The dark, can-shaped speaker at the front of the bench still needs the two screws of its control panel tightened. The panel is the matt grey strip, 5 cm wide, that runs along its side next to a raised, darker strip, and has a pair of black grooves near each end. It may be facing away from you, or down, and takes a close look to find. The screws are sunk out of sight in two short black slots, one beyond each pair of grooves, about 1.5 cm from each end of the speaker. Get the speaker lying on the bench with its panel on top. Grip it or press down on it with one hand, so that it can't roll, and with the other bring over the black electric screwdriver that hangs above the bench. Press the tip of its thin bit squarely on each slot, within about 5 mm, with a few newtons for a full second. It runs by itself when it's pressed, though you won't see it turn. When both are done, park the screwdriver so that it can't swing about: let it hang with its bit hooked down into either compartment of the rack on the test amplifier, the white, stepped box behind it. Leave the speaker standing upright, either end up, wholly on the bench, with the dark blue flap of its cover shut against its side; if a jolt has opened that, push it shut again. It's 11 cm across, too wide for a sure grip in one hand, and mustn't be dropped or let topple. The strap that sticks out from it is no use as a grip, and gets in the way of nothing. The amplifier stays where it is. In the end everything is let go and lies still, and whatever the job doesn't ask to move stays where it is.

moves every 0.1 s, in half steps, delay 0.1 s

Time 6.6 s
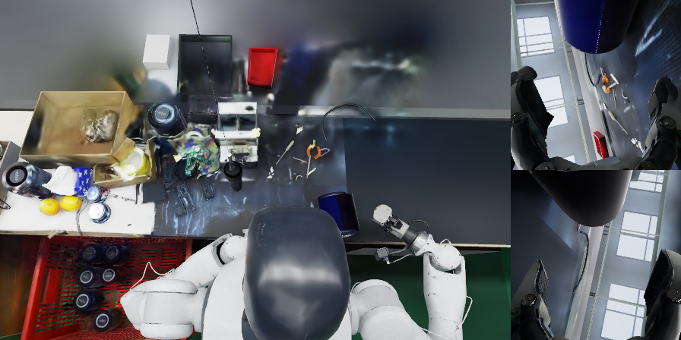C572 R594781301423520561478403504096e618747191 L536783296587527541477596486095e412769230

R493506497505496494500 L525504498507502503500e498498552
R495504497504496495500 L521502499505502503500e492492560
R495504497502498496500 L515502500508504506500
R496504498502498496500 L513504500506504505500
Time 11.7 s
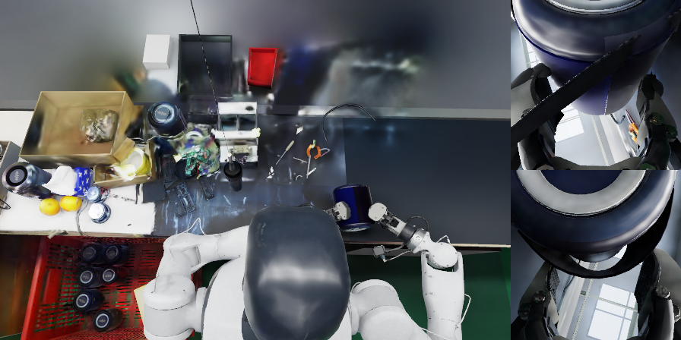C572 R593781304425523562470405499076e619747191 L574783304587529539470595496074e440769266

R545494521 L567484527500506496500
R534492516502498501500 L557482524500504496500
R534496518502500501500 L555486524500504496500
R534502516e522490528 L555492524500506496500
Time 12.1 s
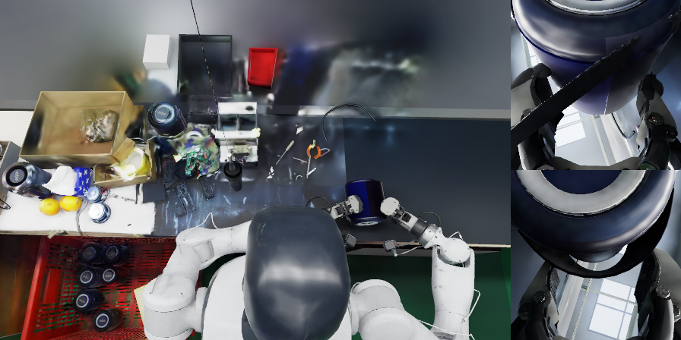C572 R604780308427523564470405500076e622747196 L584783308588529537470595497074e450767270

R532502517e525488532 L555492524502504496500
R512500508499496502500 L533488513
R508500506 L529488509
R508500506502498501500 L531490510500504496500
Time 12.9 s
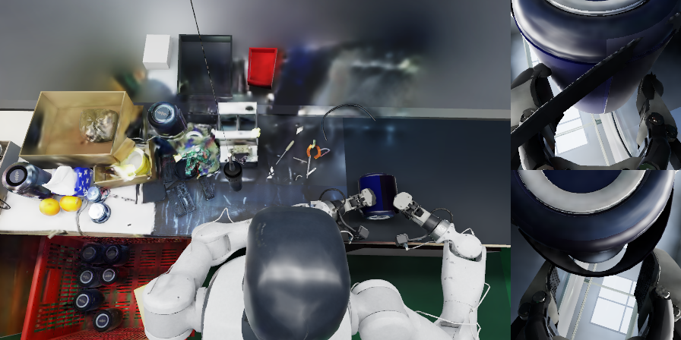C572 R615782313429523566470405501076e627746203 L595785314590529534470595498074e462763273

R496496503e511486510 L518484504500504496500e513486515
R497498501499496502500 L519486502
R499498502 L520488500
R496496503 L518484500
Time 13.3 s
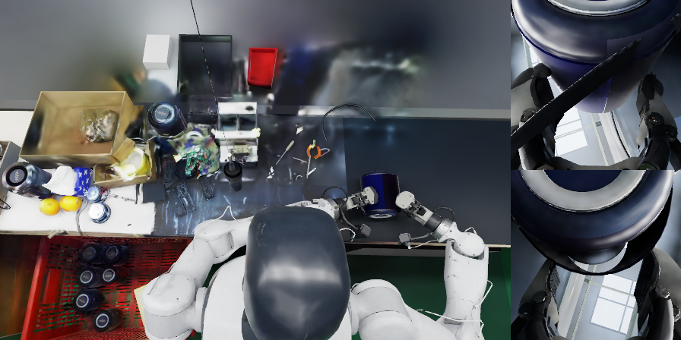C572 R618783314429523566470405501075e628744205 L598786316590529533471596498074e464761275

R491494500 L514484498
R489494499 L511484496
R487492499 L509482495
R487492499 L509482495
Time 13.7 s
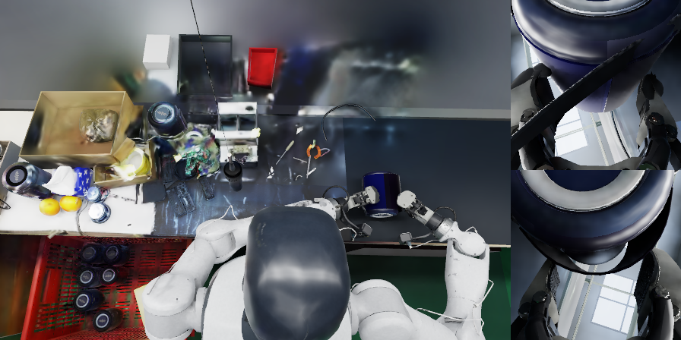C572 R619783315429523566470405501075e629744206 L599786316590529533470596498074e465761275

R487492499 L509482495
R487492499 L509482495
R487492499 L509482495
R487492499 L510482493
R487498499 L510488493
R487504499 L509494495
R487506499 L510496493
R486506498 L508496493
R486504498 L508496493
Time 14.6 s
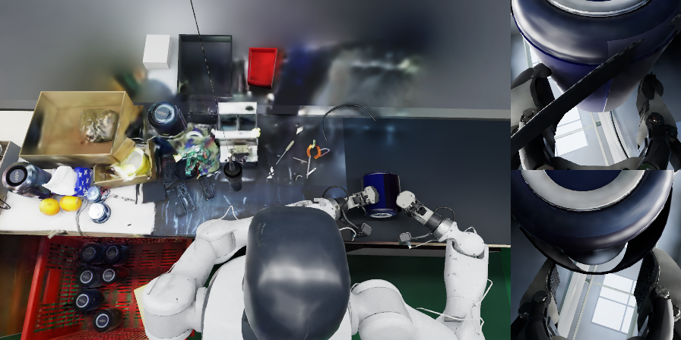C572 R619785315429523566470405501075e629744206 L599787317590528533471596498074e466761275

R487506499 L508496493
R487506499 L510496493
R487506499e505492503 L510496493
R488506497e505490503 L511496492
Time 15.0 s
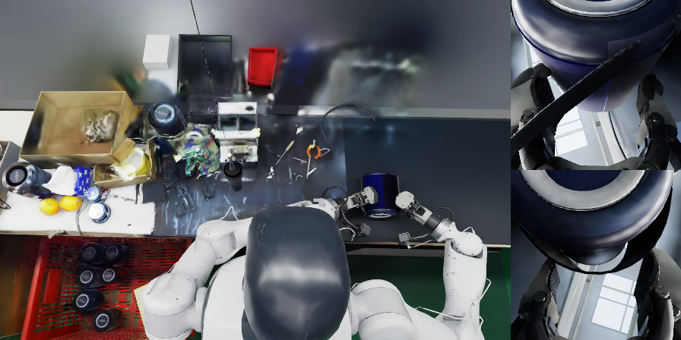C572 R619786315429523566470405501075e629745207 L599789317590528533471596498074e466761274

R486510496 L510500489
R500500500500500500500 L500500500500500500500
hold
R501500498 L498498499
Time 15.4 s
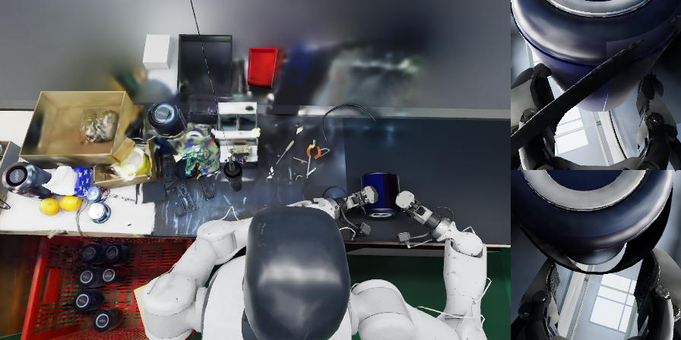C572 R619786315429522567470405500075e629744208 L599789317590527534472596499074e466761274

hold
hold
hold
hold
R493496506500500500521 L500488504500500500523
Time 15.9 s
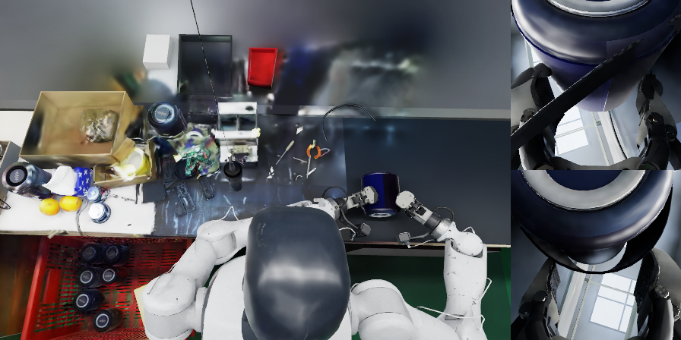C572 R619786315429522567470405500075e630744208 L599789317590528534471596499073e466761274

R487492514500500500521 L500476509500500500523
R484486519502500501539 L499466517501498498539
R486486520500500500527 L497466521501498498526
R462498515500500500516 L474482519500498500516
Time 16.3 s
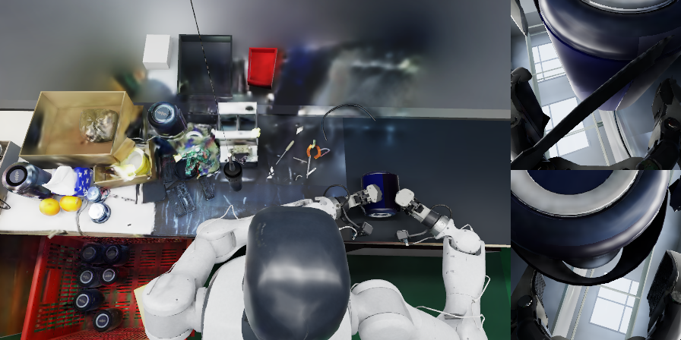C572 R617785317428522566470404500109e630744208 L600784317591527533472596499109e465760275

R439508509 L451494515
R447510500 L457504513
R459504498 L463502509
R460502501 L457500507
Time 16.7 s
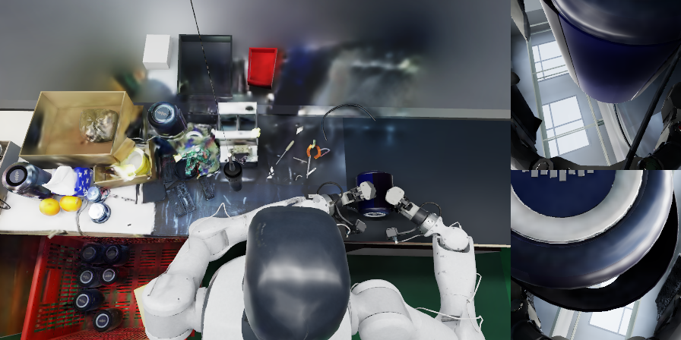C572 R608785319428522566470405500118e629744206 L593782319590527533472596499118e459761277

R453500502 L449504509
R451500501 L449504509
R451498501 L450500508
R452500500 L449500509
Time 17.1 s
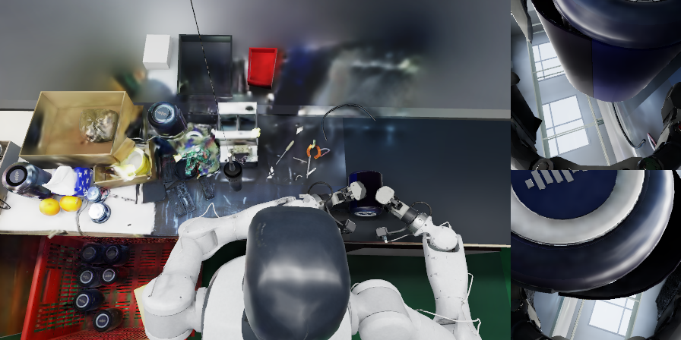C572 R600786320429522566470405500118e628745205 L586782319591527533472596499118e452762277

R452500500 L450502508
R452500500 L449502509
R453498502e500496496 L449502509e453494502
R451498501e501496498 L449502509
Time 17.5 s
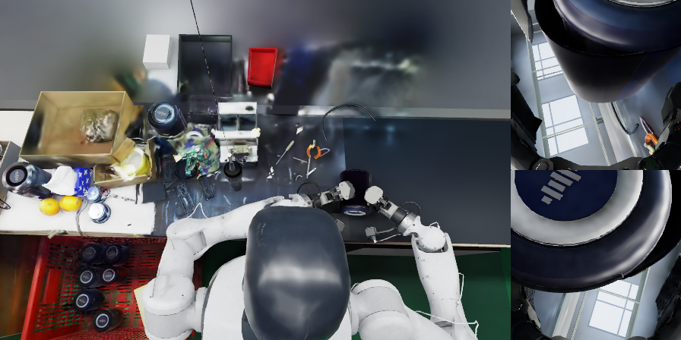C572 R590786320429522566470405500118e626746203 L575782319591527533472596498118e442762276

R453498500 L447502509
R456494499 L446502506
R462478500 L439502507
R469466501 L439500509
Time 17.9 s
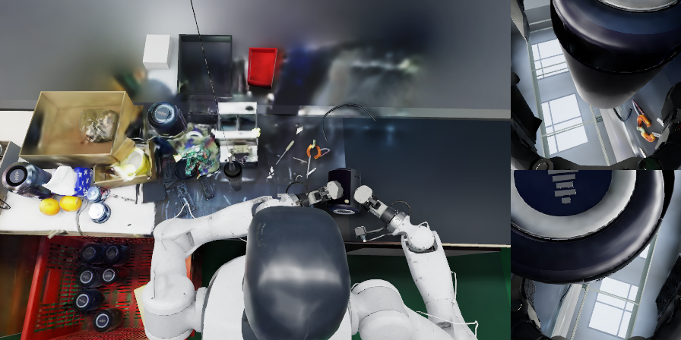C572 R581785320428523566470405500118e626746202 L565783319591527533472596499118e432761275

R481470502 L457500511
R484474501 L467500509
R481476502 L470498508
R479476501 L467502509
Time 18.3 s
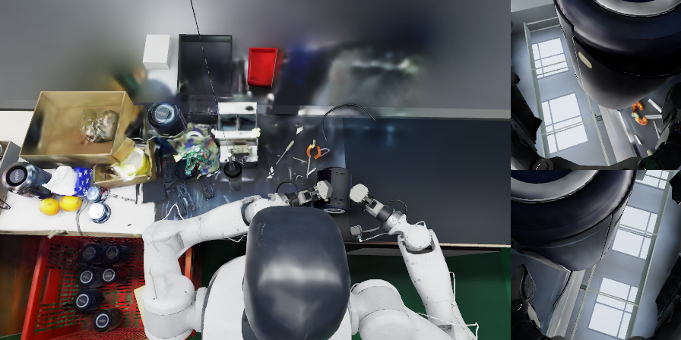C572 R576779320428523566470405500118e626745201 L557782320591527533472596499118e425760274

R484480501 L474500508
R490486502 L481500507
R492488503 L486500507
R492490503 L488500508
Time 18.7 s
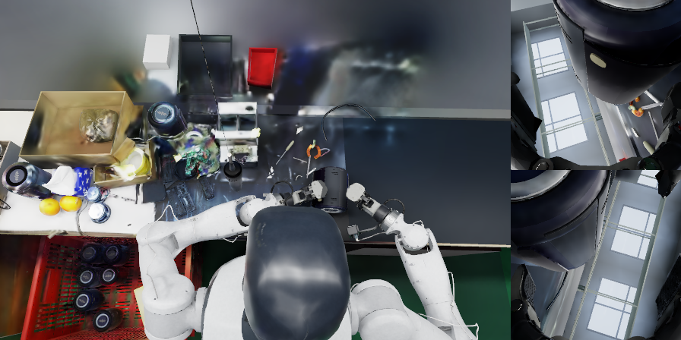C572 R573776320428522566470405500118e626745201 L554782320590527533472596499118e421759273

R492488503 L488500508
R492490503 L489500508
R490490502 L490500507
R493492501 L492500507
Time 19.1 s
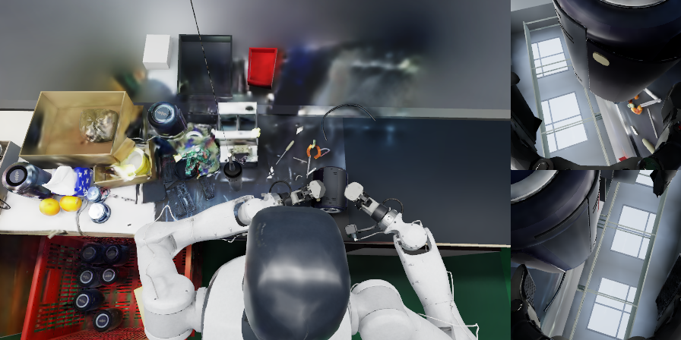C572 R571775320428522566470405500118e626745201 L552782320590527533472596499118e420759273

R496494500 L492500507
L494502508
L495502506
L497502507
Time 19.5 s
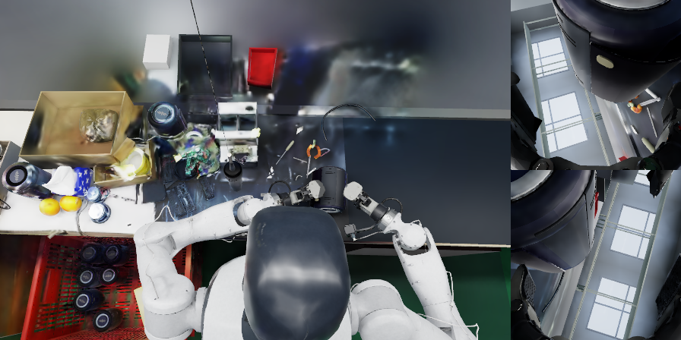C572 R570774320428522566470405500118e626744201 L552782320591527533472596499118e420758272

L497502507
L497500507
L498500504
hold
hold
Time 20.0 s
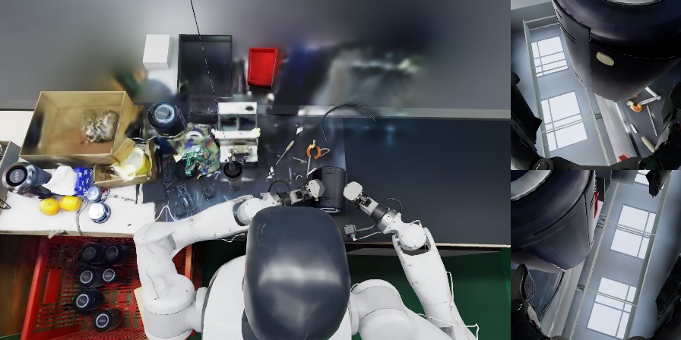C572 R570774320428522566470405500118e626744201 L551782321590527533472596498118e419758272

hold
R510496502493500506460 L472496489500492500468
R518494504484500510460 L445492476500486500468
R523494507481500509460 L434490462500484500477
R517496506489500506460 L458492472500490500494
